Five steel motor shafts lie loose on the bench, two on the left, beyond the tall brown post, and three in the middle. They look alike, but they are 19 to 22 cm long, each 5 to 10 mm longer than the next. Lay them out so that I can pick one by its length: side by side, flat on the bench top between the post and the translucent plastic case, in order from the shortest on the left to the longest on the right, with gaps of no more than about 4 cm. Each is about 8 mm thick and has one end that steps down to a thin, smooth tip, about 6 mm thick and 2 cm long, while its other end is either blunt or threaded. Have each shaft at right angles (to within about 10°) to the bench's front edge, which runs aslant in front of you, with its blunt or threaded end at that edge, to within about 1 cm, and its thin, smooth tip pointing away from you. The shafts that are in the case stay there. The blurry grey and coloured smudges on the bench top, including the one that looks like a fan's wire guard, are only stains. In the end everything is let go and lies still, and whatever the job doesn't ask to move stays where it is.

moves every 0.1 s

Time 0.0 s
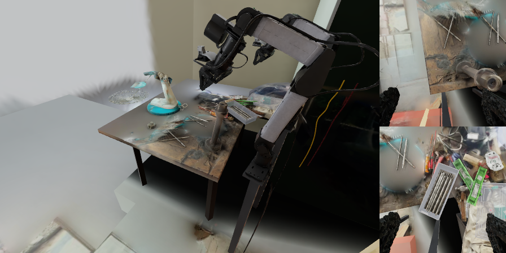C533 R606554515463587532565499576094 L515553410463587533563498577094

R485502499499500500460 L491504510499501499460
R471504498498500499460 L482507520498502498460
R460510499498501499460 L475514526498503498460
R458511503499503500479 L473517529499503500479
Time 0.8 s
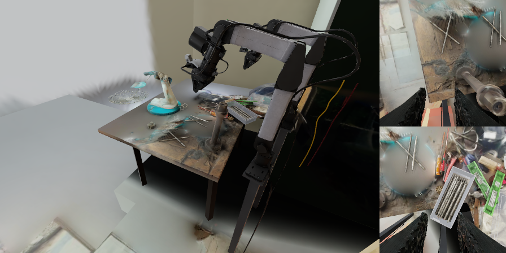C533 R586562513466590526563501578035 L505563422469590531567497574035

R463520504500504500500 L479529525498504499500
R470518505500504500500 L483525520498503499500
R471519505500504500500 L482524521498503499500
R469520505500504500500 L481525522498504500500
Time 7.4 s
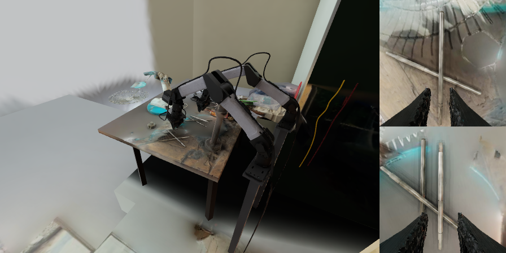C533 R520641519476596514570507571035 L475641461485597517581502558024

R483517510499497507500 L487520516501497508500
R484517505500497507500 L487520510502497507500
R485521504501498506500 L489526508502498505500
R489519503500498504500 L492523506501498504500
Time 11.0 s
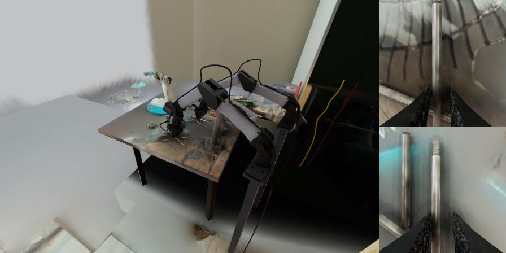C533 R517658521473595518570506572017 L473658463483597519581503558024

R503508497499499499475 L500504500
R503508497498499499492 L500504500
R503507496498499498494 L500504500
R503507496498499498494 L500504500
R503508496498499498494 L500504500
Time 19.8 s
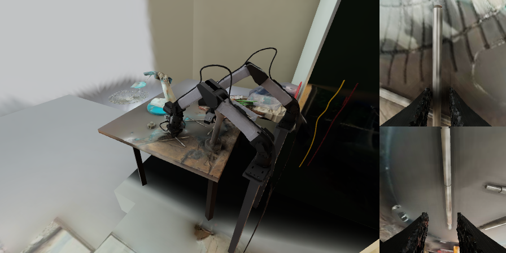C533 R544650488512599510417504556033 L472658464482596520581503558024

R491500496474489515500 L503503497
R487500495480494515500 L503503497
R484499491486495514500 L503503497
R484497490491496512500 L503503497
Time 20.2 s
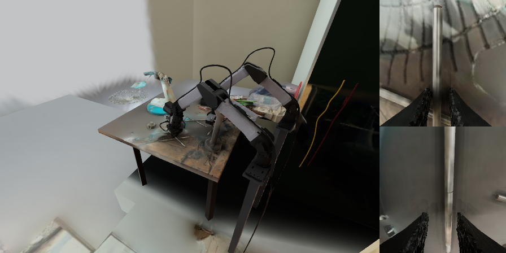C533 R544656489503600496415505552033 L472658464482596520581503558024

R486494489493496509500 L503503497
R490495491495497506500 L503503497
R493495492496497504500 L503503497
R496498492496497502500 L503503497
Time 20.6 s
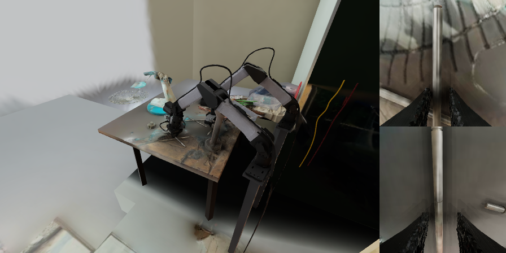C533 R541657489498600496414500551033 L472658464482596520581503558024

R499501491497498500500 L503503497
R501504492496498500500 L503503497
R502506492496498499500 L503503497
R502504494496498499500 L503503497
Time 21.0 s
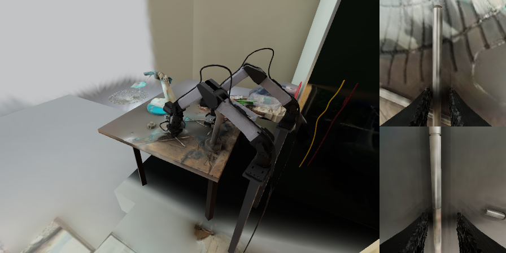C533 R540659488497600496414500551034 L472658464482596520581503558024

R503503494496498499500 L503503497
R503503494496498499500 L503503497
R503503494496498499500 L503503497
R503503494496498499500 L503503497
R503503494496498499500 L503503497
R503503494496498499500 L503503497
R503503494496498499500 L503503497
R503503494496498499500 L503503497
R503503494496498499500 L503503497
R503503494496498499500 L503503497
R504503493496498499500 L503503497
R504503494496498499500 L503503497
R504503494496498499500 L503503497
R504505493496498499491 L503505497
R504507493496498499491 L503507497
R503507494496499499470 L503507497499500499476
R502506495496499500475 L503506497499500499476
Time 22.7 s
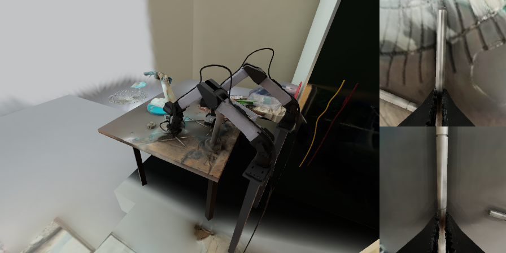C533 R541659488498600496414501551008 L472658465482596521581503558007

R502504495496498500492 L503506496498499499493
R502504495496498500494 L503506495498499499494
R502504495496499500494 L502506495498499499494
R502504495496499500494 L503506495
R502486495496499500494 L503489495
R502469495496499500494 L502471495
R502454495496499500494 L503457495
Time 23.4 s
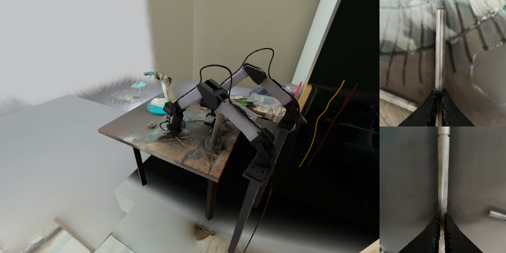C533 R541659488498600496414501551007 L473658464482596521581502558007

R501440495497499500494 L502442496
R501425493496500501494 L502427497499501500494
R496429495497500503494 L496429502502501503494
R496424493496502504494 L494420505504503505494
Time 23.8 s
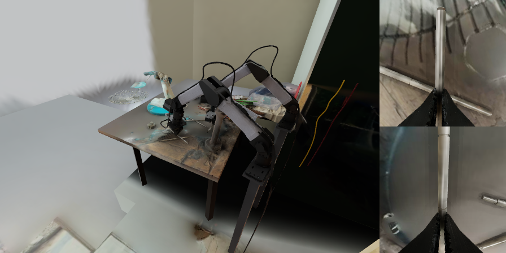C533 R542649488500600495414502551007 L476651461487598517581501558007

R500434489496510503494 L500427504504511505494
R505442484495517501494 L508434501503519505494
R508448480494523501494 L514442499503525505494
R510453477494526501494 L520452495502528504494
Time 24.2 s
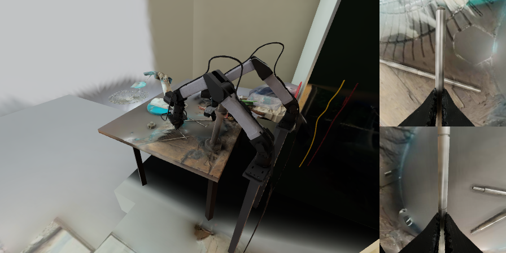C533 R541641485498600495422502563007 L478641461488597520589502545007

R513460475494528501494 L523461494502530503494
R514464474493529501494 L523465495502531503494
R512468474493530501494 L523468496503532504494
R508470475494530503494 L521468498503532504494
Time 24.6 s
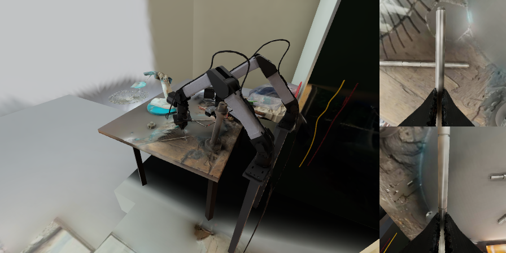C533 R547639479501600494442505581007 L487640457496598520598500519007

R505472475494530505494 L520469499504532505494
R503474476494530506494 L518471501504532505494
R500476477494530507494 L519475501504532505494
R498478478494530507494 L518477502504532505494
